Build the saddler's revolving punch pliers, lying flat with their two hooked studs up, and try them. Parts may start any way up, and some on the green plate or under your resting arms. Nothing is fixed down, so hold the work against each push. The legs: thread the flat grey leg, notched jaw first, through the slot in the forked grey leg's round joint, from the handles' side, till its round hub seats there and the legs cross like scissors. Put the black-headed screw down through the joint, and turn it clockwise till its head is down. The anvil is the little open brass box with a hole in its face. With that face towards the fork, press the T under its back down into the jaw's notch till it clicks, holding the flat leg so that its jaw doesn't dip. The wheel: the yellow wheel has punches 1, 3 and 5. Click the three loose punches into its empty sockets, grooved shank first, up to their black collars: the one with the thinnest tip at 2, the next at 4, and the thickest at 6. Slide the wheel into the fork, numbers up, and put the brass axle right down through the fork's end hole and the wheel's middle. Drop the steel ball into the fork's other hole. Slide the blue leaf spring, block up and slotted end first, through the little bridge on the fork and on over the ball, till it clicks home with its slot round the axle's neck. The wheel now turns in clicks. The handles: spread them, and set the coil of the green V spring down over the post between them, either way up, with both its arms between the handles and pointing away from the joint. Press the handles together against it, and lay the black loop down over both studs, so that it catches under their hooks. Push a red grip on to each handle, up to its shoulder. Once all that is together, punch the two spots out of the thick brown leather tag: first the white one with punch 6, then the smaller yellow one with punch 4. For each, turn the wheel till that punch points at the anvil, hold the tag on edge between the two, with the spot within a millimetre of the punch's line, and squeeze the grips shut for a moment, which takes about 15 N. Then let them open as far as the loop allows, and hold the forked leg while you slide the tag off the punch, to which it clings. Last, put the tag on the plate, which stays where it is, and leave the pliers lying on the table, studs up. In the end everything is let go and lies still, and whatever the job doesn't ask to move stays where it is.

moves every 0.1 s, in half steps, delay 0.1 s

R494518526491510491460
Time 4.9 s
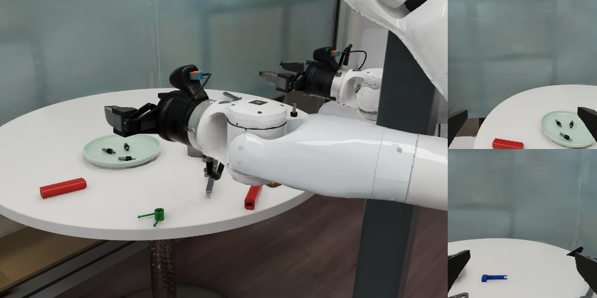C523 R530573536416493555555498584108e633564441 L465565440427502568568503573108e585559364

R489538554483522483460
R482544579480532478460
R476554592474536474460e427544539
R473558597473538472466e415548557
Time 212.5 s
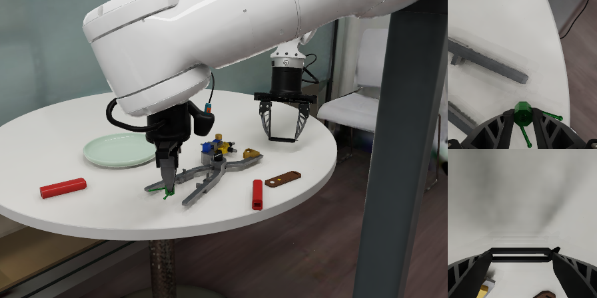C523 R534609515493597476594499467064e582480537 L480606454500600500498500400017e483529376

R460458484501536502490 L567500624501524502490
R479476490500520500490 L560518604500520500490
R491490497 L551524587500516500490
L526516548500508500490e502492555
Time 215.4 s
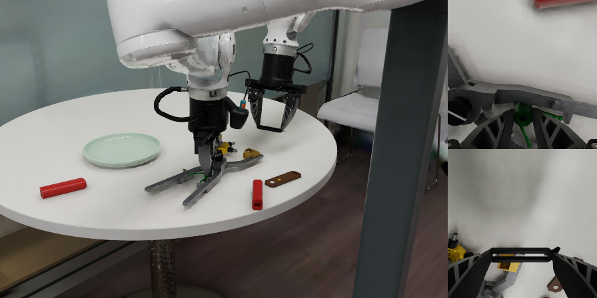C523 R529603513489597477588499453064e584478536 L493615477500600501482501402017e479524403

L499504498
hold
hold
hold
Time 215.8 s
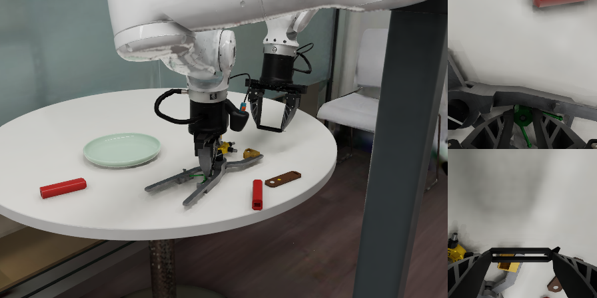C523 R529603513489597477588499453064e584478536 L493615477500600500482500402017e479522404

hold
L500500500500500500514
L500500500500500500506
L500490500
L500480500
L500466500
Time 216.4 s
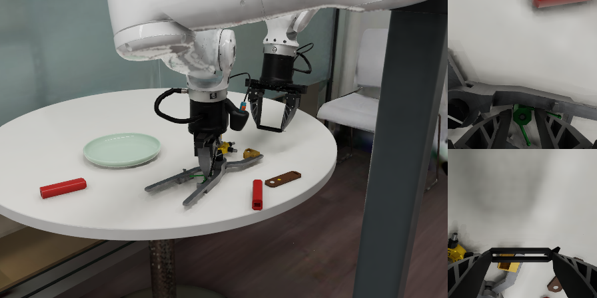C523 R529603513489597477588499453064e584478536 L493614476500600500482500402023e479521403

L500456500
R481492479 L493472493506484488540e491478472
R460484460500502500490 L485492486510468476540e492492450
R435482435500504503490 L468506468513454466540
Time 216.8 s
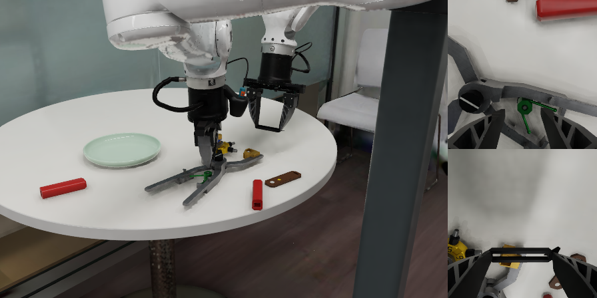C523 R525602510489597477588499452064e581478535 L493608475508600504492505400055e478519397

R424486426501504502490 L467508467517446459540
R421492418500502500490 L464510459516442457540
R418498418500504500490 L465508461516442457524
R418508418498504501490 L465508461516442457508
